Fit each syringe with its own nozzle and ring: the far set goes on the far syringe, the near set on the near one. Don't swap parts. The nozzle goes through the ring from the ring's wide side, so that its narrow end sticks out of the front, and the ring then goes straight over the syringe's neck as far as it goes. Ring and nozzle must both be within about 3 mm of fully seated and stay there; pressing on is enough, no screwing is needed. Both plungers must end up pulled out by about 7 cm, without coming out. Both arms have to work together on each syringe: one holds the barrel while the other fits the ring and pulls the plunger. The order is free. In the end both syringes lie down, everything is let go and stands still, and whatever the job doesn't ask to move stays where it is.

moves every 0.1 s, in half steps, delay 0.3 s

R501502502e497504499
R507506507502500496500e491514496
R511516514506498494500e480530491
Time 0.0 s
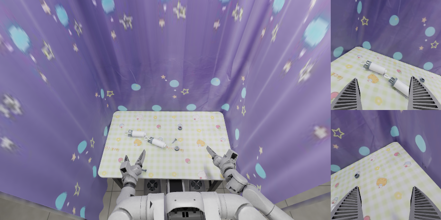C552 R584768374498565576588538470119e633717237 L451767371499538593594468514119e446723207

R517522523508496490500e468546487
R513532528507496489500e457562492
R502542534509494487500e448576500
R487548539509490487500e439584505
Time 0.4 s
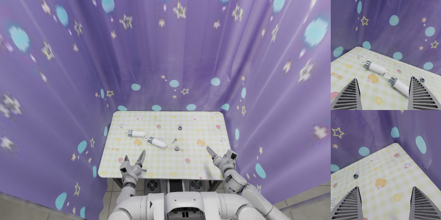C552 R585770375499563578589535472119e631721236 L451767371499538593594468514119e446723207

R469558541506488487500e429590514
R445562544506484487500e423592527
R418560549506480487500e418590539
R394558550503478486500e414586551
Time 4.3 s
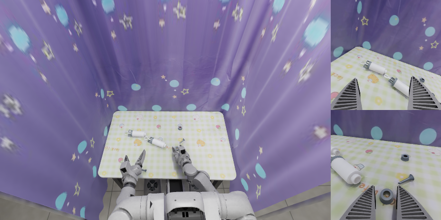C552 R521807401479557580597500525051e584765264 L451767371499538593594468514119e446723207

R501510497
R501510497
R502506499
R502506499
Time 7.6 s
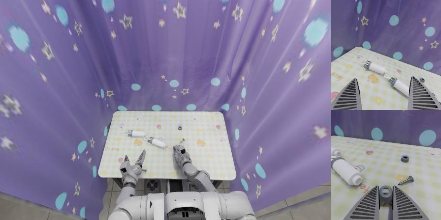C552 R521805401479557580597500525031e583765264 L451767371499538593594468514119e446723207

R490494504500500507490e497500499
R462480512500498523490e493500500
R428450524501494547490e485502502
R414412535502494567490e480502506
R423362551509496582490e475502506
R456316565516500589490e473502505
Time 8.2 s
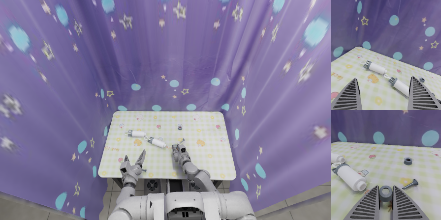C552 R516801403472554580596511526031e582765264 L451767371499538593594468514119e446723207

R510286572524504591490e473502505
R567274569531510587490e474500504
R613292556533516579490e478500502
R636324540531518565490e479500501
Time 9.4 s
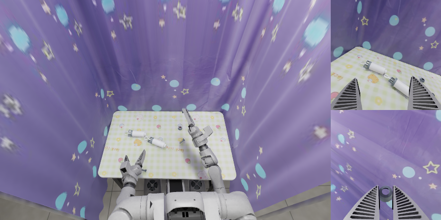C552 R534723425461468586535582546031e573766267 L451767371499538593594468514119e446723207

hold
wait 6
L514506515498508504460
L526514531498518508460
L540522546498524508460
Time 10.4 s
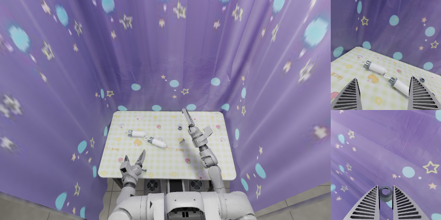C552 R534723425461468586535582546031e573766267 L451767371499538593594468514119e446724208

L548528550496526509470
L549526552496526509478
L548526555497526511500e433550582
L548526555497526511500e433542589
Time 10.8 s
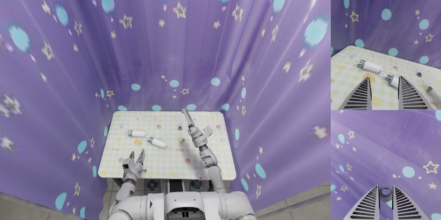C552 R534723425461468586535582546031e573766267 L456771377508540591596473504057e439731215

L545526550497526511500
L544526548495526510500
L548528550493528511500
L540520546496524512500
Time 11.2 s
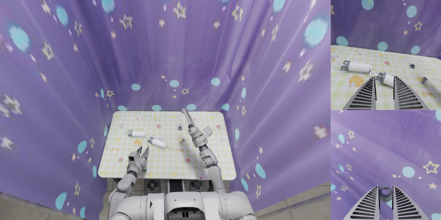C552 R534723425461468586535582546031e573766267 L466777387521543588597480487043e427741230

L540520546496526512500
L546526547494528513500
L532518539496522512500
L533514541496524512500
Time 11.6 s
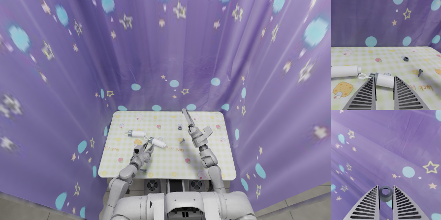C552 R534723425461468586535582546031e573766267 L474783395532549581595486471043e418746249

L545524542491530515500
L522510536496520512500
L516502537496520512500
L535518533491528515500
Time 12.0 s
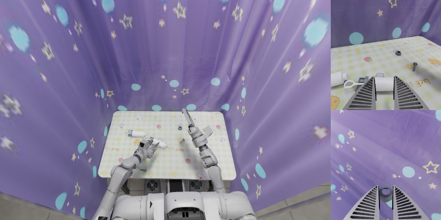C552 R534723425461468586535582546031e573766267 L483789402542556571589492454043e411745267

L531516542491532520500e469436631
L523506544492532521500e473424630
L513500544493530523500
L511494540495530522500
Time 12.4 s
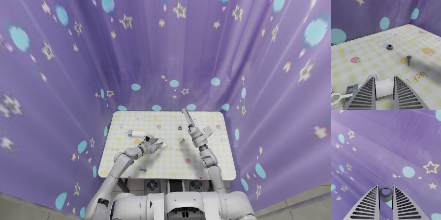C552 R534723425461468586535582546031e573766267 L491794407549565558579496439043e407740288

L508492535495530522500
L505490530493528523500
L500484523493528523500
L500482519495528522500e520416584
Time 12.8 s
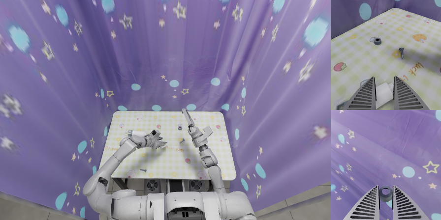C552 R534723425461468586535582546031e573766267 L498799410551576540562500422043e405727312

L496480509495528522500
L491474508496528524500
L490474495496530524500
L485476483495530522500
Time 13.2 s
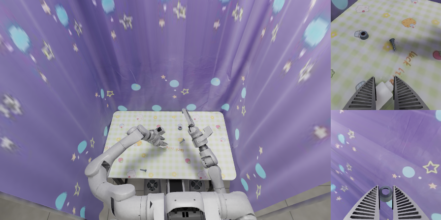C552 R534723425461468586535582546031e573766267 L499801408544587523543501410043e409713329

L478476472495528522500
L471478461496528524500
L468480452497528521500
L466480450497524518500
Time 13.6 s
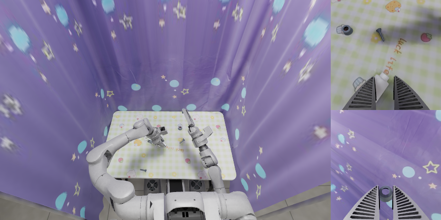C552 R534723425461468586535582546031e573766267 L496800403532594508523501403043e414700339

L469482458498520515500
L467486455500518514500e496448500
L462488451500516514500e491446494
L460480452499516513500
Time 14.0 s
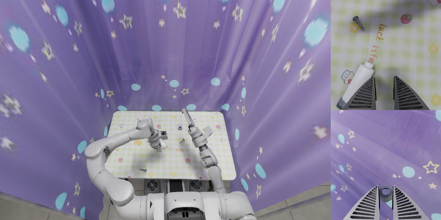C552 R534723425461468586535582546031e573766267 L490798392519598499505498400043e415691342

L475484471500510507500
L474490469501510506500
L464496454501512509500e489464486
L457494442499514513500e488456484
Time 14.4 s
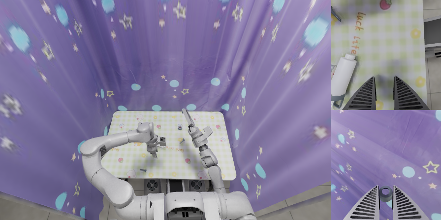C552 R534723425461468586535582546031e573766267 L483797381510599495494496400043e413683341

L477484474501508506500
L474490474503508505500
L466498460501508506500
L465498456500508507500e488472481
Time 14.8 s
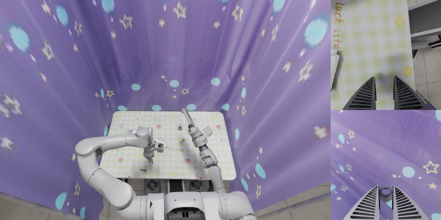C552 R534723425461468586535582546031e573766267 L476797371503600494486494401043e411678338

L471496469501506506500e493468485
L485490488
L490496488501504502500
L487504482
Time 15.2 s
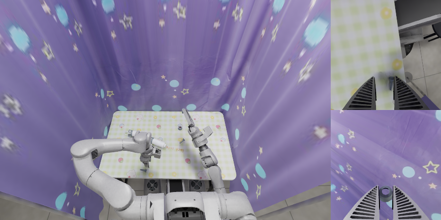C552 R534723425461468586535582546031e573766267 L470797363498600493481493402043e409675335

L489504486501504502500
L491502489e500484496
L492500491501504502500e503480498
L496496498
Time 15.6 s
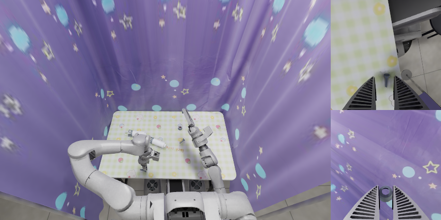C552 R534723425461468586535582546031e573766267 L467797359496600494479493402043e408672334

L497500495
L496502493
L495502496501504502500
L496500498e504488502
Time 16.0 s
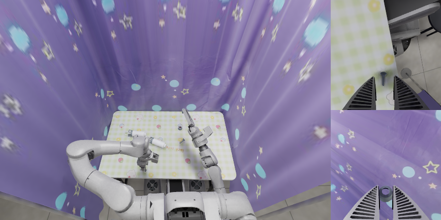C552 R534723425461468586535582546031e573766267 L465797357495600494478493403043e408670333

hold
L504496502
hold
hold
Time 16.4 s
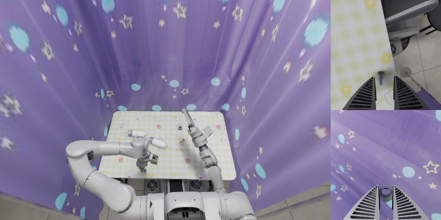C552 R534723425461468586535582546031e573766267 L464798356494600494476493403043e407670333

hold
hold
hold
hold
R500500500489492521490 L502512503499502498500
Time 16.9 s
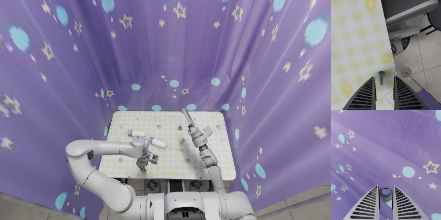C552 R534723425461468586535582546031e572766267 L464798356494600494476493403043e408669333

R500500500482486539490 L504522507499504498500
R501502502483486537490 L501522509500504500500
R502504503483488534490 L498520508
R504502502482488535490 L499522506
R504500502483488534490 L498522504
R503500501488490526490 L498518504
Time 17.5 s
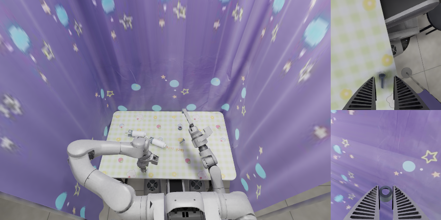C552 R533723425460468586511591539031e570766267 L465801356495600493474492404043e408670334

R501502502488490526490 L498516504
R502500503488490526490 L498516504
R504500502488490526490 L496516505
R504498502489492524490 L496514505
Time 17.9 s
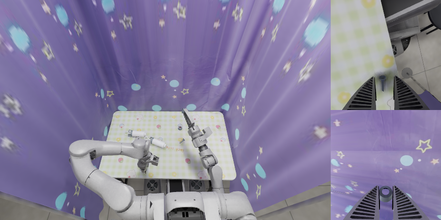C552 R534723425460468586487595529031e567766268 L465804356495600493474492404043e409672335

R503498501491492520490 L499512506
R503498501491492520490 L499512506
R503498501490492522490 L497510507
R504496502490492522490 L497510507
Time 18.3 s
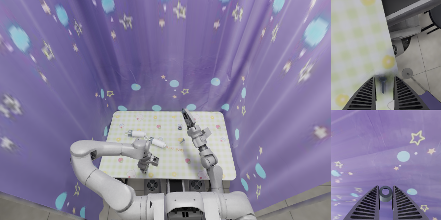C552 R534723425460468586469593520031e564765268 L465807356495600493474492404043e409674336

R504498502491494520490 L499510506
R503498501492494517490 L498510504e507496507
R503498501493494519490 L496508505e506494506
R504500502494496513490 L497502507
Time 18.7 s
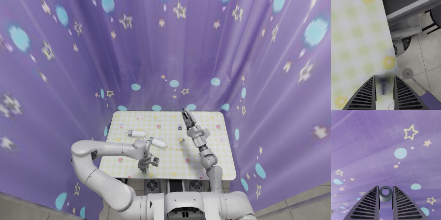C552 R534723425460468586454588511031e563765268 L465809357495600493473492404043e410675337

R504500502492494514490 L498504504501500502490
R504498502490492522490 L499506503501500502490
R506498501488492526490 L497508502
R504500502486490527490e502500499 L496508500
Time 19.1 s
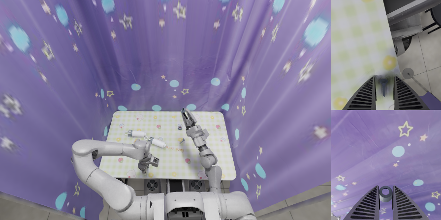C552 R533723425460468586444583505031e561765268 L465810357495600494473493404041e411674337

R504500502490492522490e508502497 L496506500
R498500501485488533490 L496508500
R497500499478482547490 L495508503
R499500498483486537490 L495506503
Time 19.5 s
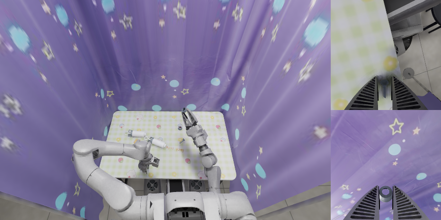C552 R534723425460468586430572495031e559764268 L466811357495600494473493404032e411675338

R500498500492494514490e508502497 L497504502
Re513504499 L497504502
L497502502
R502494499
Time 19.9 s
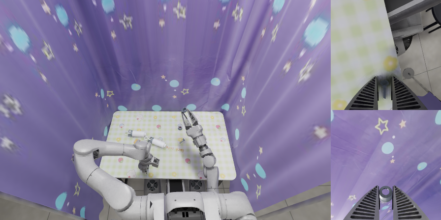C552 R534724425460468586417552481031e557764268 L466812357494600494473493404032e411675338

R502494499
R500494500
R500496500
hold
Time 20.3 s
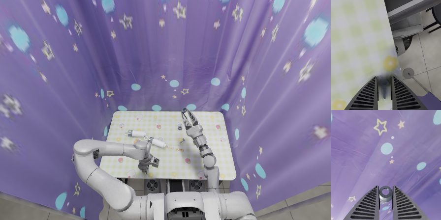C552 R534724425460469586417551480031e559764268 L465812357494600494473493404032e411676338

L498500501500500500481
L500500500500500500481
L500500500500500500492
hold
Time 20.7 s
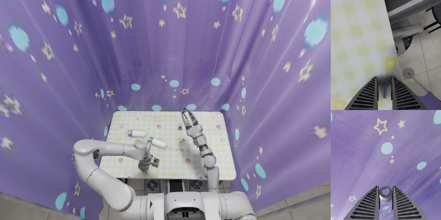C552 R534724425460468586417551480031e559764268 L465812357494600494473493404027e411676338

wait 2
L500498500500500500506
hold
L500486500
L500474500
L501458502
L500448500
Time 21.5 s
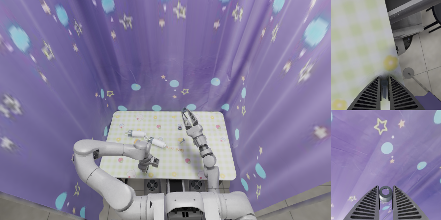C552 R534724425460468586417551480031e559764268 L465812357494600494473493404018e411675338

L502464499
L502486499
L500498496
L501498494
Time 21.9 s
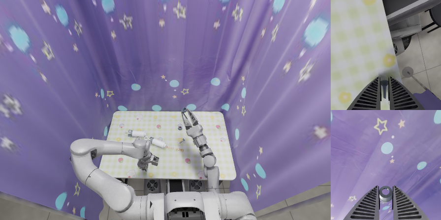C552 R534724425460468586417551480031e559764268 L465804358494600495473493404018e410671336

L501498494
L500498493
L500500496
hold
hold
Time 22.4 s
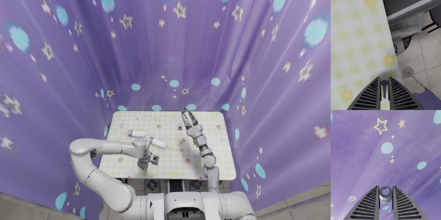C552 R534724425460468586417551480031e559764268 L465803358494600495473493404018e410670336

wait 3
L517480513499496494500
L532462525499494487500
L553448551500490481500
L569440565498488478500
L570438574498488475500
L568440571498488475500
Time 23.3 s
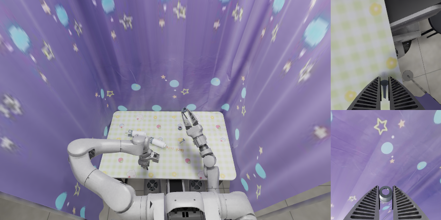C552 R534724425460468586417551480031e559764268 L470798360500600493476493403018e409669334

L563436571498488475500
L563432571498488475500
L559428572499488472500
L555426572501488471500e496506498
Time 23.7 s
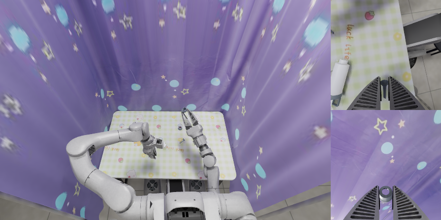C552 R534724425460468586417551480031e559764268 L483785374518598493484496401018e409666333

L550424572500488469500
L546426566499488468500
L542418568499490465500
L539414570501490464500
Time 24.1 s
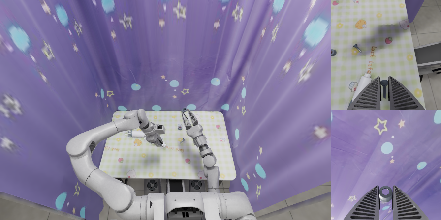C552 R534724425460468586417551480031e559764268 L495769389538593495492498400018e409665333

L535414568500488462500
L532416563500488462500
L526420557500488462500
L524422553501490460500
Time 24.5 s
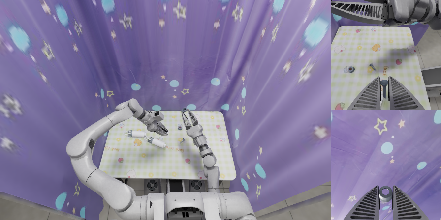C552 R534724425460468586417551480031e559764268 L504752402560580498500498400018e408667333

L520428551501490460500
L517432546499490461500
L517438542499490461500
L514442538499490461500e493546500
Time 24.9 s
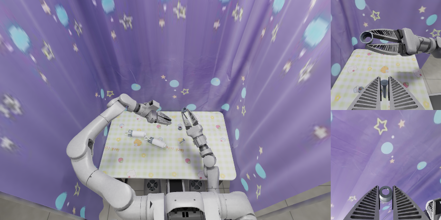C552 R534724425460468586417551480031e559764268 L511735413580561503506497400018e407670332

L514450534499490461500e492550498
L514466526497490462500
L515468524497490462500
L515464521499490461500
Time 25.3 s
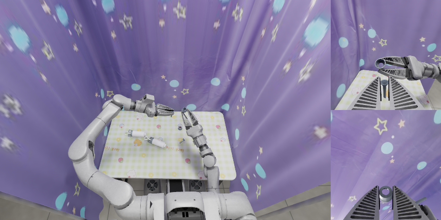C552 R534724425460468586417551480031e559764268 L515720420593536508511494401018e406676333

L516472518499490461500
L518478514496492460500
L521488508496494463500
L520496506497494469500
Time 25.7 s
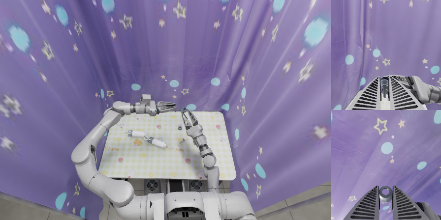C552 R534724425460468586417551480031e559764268 L518711424599508514515489402018e406685333

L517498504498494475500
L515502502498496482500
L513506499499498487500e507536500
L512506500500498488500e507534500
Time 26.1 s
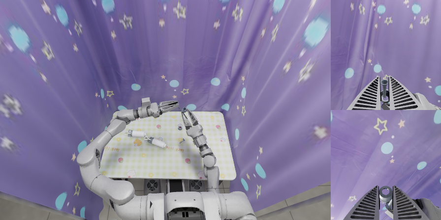C552 R534724425460468586417551480031e559764268 L522708426597485518516483403018e407695334

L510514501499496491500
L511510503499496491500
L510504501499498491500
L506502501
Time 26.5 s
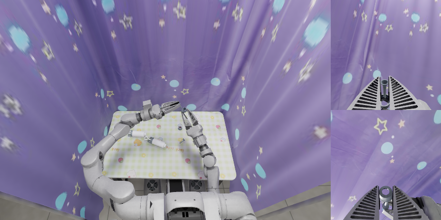C552 R534724425460468586417551480031e559764268 L524708426595476520515480403018e409701335

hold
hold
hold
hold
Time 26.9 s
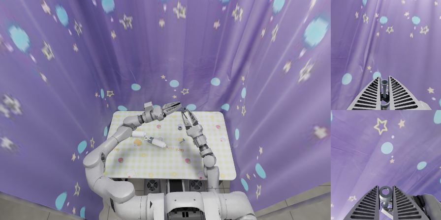C552 R534724425460468586417551480031e559764268 L526709426594472521515479403018e410704335

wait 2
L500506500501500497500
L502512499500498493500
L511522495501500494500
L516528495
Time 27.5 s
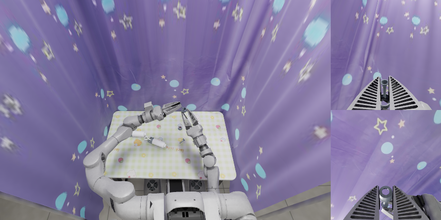C552 R534724425460468586417551480031e559764268 L526709426593472521516479403018e411705335

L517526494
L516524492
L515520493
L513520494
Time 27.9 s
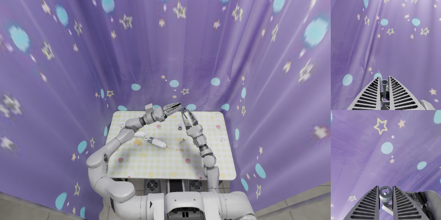C552 R534724425460468586417551480031e559764268 L527712426592468522516479404018e413708336

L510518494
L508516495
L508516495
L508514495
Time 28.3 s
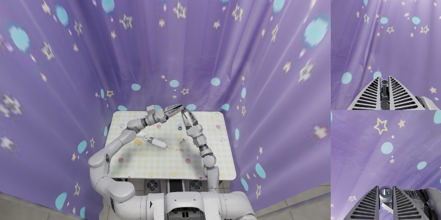C552 R534724425460468586417551480031e559764268 L529715426592468522516479403018e414710337

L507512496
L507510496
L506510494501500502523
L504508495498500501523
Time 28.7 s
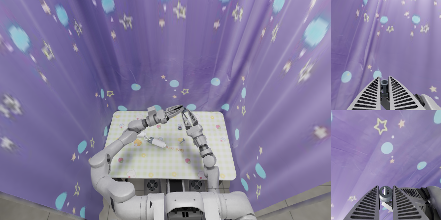C552 R534724425460468586417551480031e559764268 L530717426592468522516479403018e415711337

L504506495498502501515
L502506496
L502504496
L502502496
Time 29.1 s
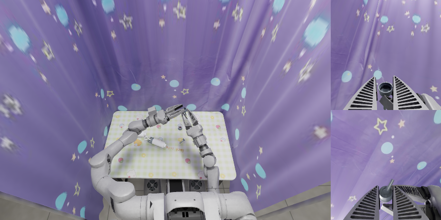C552 R534724425460468586417551480031e559764268 L531717426592468522516479404039e415711337

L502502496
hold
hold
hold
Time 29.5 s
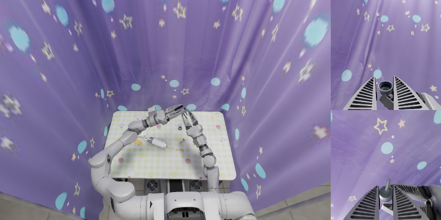C552 R534724425460468586417551480031e559764268 L531718425592469522516478404040e415711337

hold
L485508495504502510500
L470514493507504519500
L461530494511504529500
L460544492512504535500
L460552497513504539500
L463554497514504538500
